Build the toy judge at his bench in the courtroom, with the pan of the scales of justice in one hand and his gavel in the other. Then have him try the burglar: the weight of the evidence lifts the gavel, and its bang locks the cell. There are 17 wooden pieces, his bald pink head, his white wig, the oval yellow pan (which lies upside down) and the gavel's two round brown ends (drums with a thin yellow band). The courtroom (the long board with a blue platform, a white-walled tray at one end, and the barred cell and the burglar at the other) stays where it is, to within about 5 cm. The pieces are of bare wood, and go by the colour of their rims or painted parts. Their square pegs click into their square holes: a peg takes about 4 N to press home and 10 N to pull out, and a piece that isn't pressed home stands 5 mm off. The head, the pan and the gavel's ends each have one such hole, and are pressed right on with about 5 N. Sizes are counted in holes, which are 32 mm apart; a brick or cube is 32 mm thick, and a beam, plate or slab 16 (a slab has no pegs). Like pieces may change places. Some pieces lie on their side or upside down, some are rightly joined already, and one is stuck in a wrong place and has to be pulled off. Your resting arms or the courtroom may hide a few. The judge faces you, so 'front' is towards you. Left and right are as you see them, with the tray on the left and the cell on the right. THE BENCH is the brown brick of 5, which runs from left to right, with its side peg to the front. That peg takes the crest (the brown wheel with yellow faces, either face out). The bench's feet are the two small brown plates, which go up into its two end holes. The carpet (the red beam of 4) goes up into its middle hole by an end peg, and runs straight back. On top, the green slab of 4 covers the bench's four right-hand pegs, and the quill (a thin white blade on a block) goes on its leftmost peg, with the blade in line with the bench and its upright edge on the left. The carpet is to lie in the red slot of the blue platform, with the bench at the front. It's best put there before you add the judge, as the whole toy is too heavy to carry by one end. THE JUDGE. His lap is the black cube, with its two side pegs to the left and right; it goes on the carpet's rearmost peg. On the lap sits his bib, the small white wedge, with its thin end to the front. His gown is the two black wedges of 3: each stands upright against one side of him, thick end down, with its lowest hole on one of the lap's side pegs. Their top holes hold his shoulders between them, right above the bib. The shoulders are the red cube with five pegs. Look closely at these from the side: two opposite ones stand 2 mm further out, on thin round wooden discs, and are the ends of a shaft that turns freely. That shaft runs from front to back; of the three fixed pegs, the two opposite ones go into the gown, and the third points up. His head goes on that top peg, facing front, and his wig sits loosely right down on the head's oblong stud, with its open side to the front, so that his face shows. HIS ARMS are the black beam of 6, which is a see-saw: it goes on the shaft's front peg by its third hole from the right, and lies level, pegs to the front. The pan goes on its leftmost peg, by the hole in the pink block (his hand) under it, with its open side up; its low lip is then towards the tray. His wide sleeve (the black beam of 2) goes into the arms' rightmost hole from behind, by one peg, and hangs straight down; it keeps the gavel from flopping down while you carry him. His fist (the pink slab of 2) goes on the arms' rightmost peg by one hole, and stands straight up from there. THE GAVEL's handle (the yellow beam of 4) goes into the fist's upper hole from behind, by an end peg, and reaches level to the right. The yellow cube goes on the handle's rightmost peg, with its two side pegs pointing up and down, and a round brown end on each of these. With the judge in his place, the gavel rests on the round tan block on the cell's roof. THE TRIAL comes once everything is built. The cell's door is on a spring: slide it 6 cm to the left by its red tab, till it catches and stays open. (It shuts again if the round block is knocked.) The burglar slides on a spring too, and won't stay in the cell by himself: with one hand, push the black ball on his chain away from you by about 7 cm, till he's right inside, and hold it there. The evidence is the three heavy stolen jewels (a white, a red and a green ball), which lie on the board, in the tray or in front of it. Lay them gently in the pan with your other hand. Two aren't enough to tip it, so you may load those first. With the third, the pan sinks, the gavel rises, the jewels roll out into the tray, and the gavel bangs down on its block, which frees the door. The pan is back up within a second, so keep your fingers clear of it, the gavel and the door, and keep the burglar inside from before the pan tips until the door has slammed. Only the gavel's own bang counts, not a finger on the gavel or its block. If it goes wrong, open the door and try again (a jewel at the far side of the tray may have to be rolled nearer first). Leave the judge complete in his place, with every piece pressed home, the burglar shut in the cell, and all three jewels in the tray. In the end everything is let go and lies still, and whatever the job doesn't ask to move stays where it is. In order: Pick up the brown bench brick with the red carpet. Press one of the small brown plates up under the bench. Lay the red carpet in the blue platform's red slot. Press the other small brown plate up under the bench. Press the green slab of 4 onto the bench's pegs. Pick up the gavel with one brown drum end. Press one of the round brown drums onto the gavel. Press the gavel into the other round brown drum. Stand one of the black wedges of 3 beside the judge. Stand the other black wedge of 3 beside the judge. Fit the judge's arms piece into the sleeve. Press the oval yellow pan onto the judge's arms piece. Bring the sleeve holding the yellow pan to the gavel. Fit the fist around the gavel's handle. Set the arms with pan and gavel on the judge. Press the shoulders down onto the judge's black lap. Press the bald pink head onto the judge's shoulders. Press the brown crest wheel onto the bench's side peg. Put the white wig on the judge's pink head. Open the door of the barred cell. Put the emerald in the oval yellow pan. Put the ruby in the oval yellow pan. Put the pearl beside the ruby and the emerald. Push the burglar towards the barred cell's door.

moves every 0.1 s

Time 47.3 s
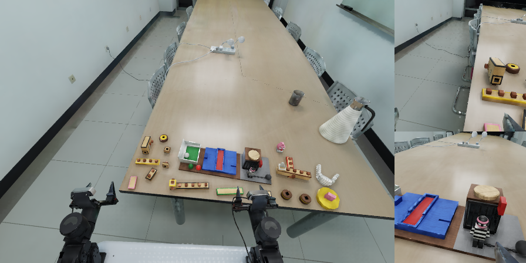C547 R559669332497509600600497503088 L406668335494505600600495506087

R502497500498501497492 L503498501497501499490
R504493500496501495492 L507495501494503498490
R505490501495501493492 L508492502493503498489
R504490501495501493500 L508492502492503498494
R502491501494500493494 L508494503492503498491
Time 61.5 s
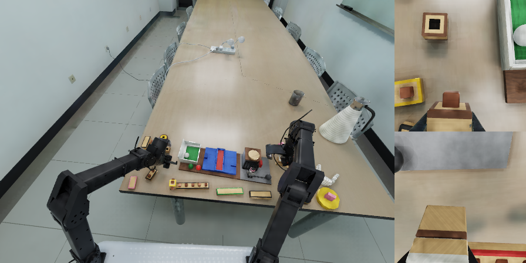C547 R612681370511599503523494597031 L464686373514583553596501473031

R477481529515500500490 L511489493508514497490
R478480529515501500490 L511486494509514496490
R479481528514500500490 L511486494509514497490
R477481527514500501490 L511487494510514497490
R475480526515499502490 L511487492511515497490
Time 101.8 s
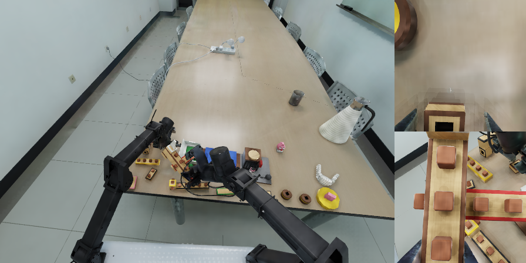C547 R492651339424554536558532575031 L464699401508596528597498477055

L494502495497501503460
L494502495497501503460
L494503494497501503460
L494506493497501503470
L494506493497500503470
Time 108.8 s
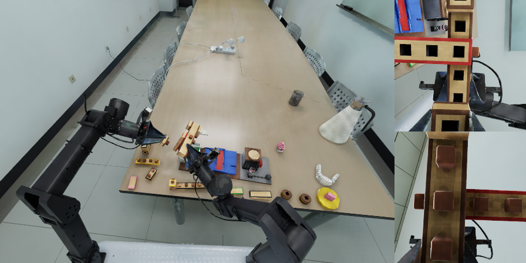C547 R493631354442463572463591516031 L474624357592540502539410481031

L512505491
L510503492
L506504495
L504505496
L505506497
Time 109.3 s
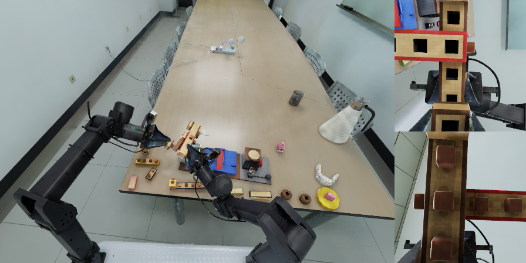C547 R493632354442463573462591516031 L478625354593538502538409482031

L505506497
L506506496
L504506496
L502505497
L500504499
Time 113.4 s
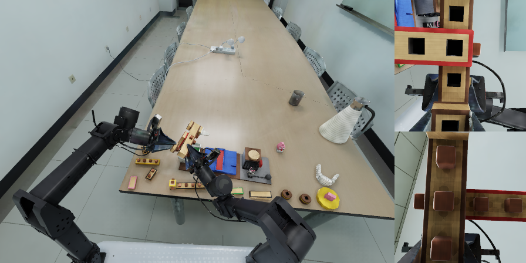C547 R493632354442463573462591516031 L483628353593537502536408483031

L503501499
L502501499
L501500499
L502499499
L503498500
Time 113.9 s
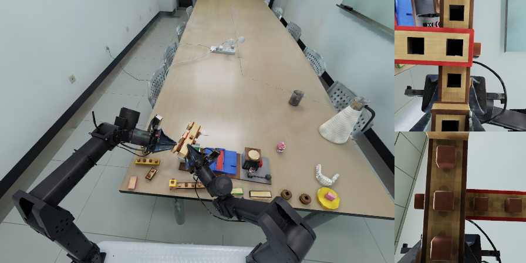C547 R493632355443463573462591516031 L483628353593537503537409483031

L503500501
L503501503
L502503501
L501505499
L501503497
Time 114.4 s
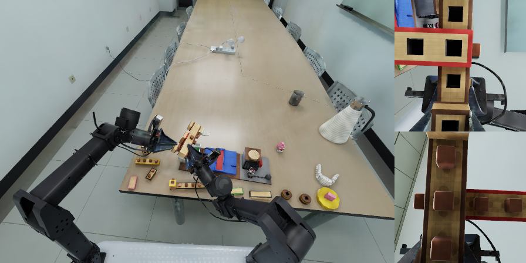C547 R493632355443464574463591516031 L483629353593536503536409482031

R498498499 L501500495
R499497499 L503498497
R500498499 L505497499
R500498500 L505499500
L504502503
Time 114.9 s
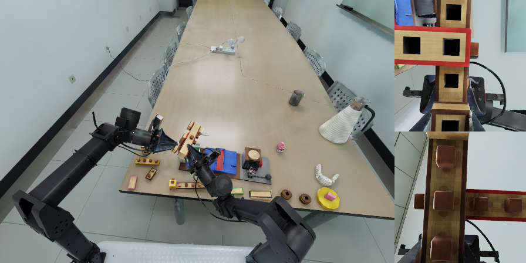C547 R493632355443463573463591517031 L484628353593537503537409482031

L501504502
R498499499 L499505500
R498499499 L500502499
R499497499 L501499499
R497495497502498500490 L504501496499501500490
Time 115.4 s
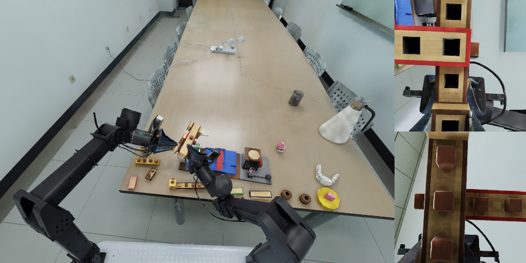C547 R493633355443464574463592516031 L484629353593536503536408483031

R495494495502497500490 L507502494499502500490
R495494495502497500490 L507503494
R494493494502496501490 L508503492498503499490
R492493493503495501490 L510505490497504499490
R491492492503494501490 L512506489497505500490
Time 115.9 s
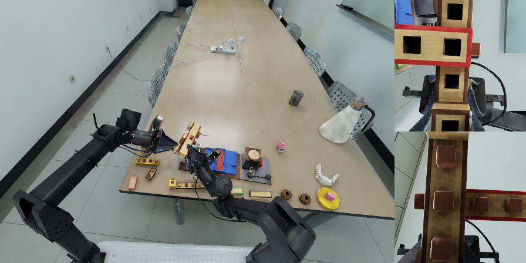C547 R493632355443464573463592517031 L484629353593536503536408483031

R491492492503494501490 L511505489497505500490
R492492493503495501490 L509505490497504500490
R492493494502495501490 L509505491497504500490
R492494494502495500490 L509506492498504500490
R492495494502495500490 L508506492498503500490
R491494494502495500490 L508506492498504500490
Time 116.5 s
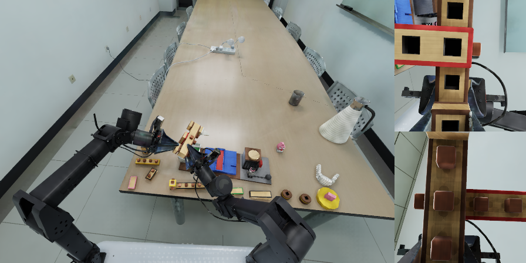C547 R493632355443463573463591517031 L485629352593536503536408483031

R491493493502495500490 L509506491497504500490
R491494493502495500490 L509506491497504500490
R491494493502495500490 L508506491497504500490
R491494493502495500490 L508505491497504500490
R491494493502495500490 L509505491497504500490
R491494493502495500490 L509506491497504500490
R491494493502495500490 L508506491497504500490
R491494493502495500490 L509505491497504500490
R491494493502495500490 L509505491497504500490
R494496495502496500490 L506504493498503500490
R497498497501498500490 L503502496499502500490
R498498498501499500490 L502501498499501500490
R500499500500500500490 L501501499500500500490
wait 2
R496497497501498500490 L505503495498502500490
R493495494502496500490 L508505492497503500490
R490493492503494500490 L511507488496505499490
R487491489504492500490 L514509485495506499490
R487491489504492500490 L513509485495506499490
R489491491503494500490 L512507486495505500490
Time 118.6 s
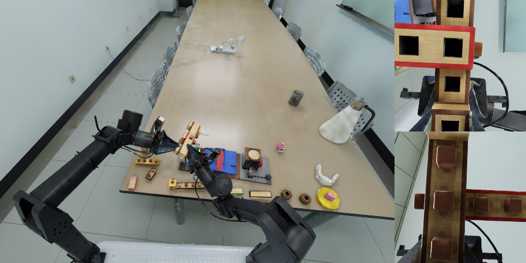C547 R493632354442463573463591517031 L486629352593536503536408483030

R492491492503495501490 L510506488496505500490
R491493493503495500490 L509507489496504501490
R490494493503495499490 L509507490497504501490
R489493491503494500490 L510507488496505501490
R488492490504493500490 L510506486495505500490
R490491491503494500490 L510506487495505500490
R491491492503495501490 L509506488495505500490
R491493493503495500490 L509507489496504500490
R490495493503495499490 L509508490497504501490
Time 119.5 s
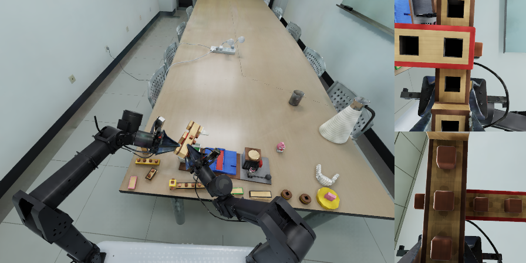C547 R493632355442463573463591517031 L486629352593536503536408483030

R490493492503494500490 L509507489496505501490
R490492491503494500490 L509507488496505500490
R490493491503494500490 L509507488495505500490
R489493492503494500490 L509507488495505500490
R490493492503494500490 L509507488495505500490
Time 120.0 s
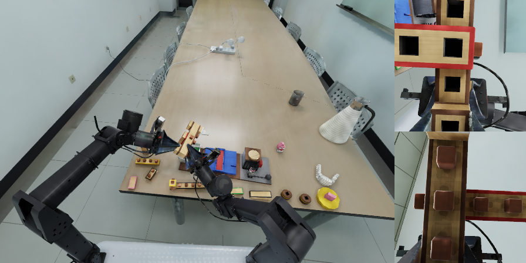C547 R493632355442463573463591517031 L486629352593536504536408482030

R490493492503494500490 L509507488495505500490
R490493491503494500490 L509507488495505500490
R490493491503494500490 L509507488495505500490
R490493492503494500490 L509507488495505500490
R490493492503494500490 L509507488495505500490
R493495494502496500490 L507505492497504500490
R496497497501498500490 L504503495498502500490
R498498498 L502502497499501500490
R500500500500500500490 L501501500500500500490
hold
L501502499
L501501499500501500522
L501501499500501500522
L501501499499501500518
hold
R502499501
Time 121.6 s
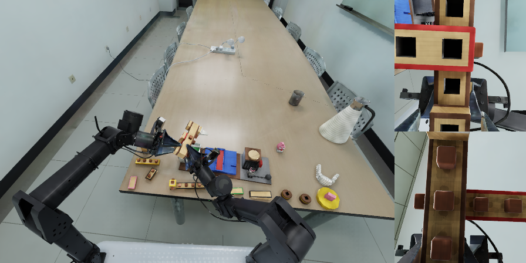C547 R493632354442463572463591517031 L486629351593536503536408482050

R502500501
hold
hold
R501500501
R501500501 L490496500
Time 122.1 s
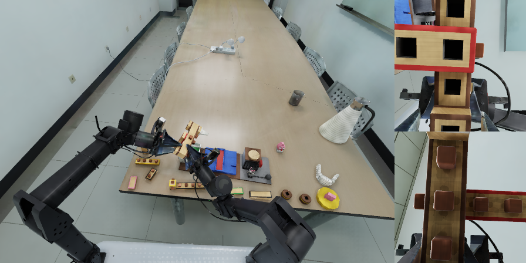C547 R493632354442463572463591517031 L486629351593536502536408483050

R501499501 L478492500
L468490499501500501500
L464488497
L467488495
R500504506500502496490 L470499493506498506500
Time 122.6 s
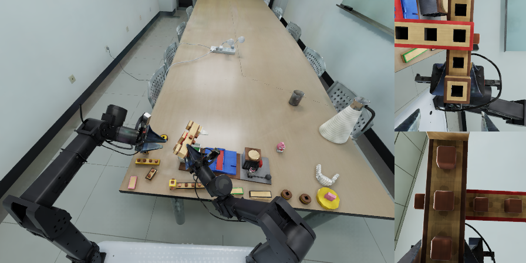C547 R493632354442463573463591517031 L472625352593537504537409482050

R499507510501504492490 L472510492511495511500
R498511516502505486490 L474517493514493515500
R497515519502506482490 L475520496514492516500
R497519521502506479490 L475522497514492517500
R498521521502506478490 L474522498515493517500
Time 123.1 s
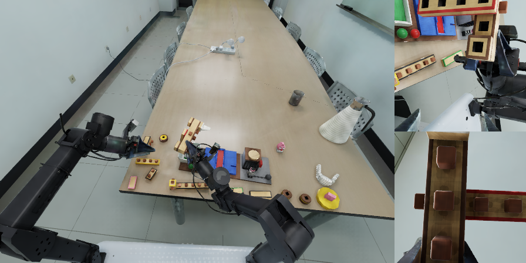C547 R493636362442474577487596523031 L460632348581554521558424470050

R499521522502505477490 L473521498515493518500
R499521521502505477490 L472521498514492518500
R500521521502504477490 L470521498513492518500
R501522520501503476490 L469521499513492518500
R503522519501502476490 L469521499513492519500
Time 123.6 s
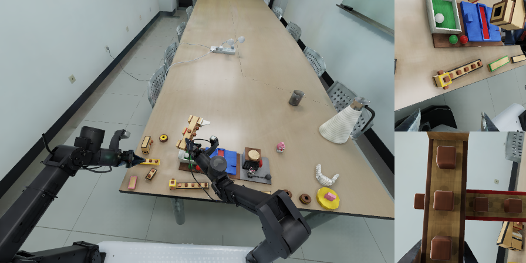C547 R493644372441492580522594525031 L448642345562567540579450464050

R504522518502502476490 L468520498513492519500
R505523518501501476490 L466520498512492519500
R507522517501500476490 L465519497512492519500
R508522516501500477490 L465518497511492519500
R509522515501499477490 L466517497510492519500
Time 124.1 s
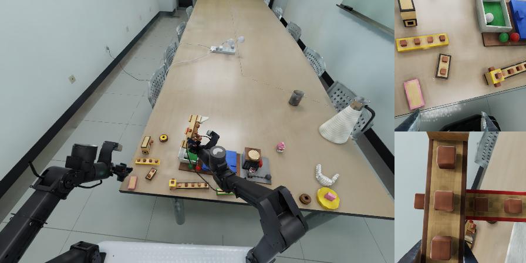C547 R497652380443512581554580527031 L434650341537573558592480467050

R510522514501498476490 L470514498508493516500
R511521513501497476490 L474512499507494514500
R511522512500496477490 L479508500506495511500
R512522511499495477490 L483506500505495509500
R514522509499494477490 L489504501503496506500
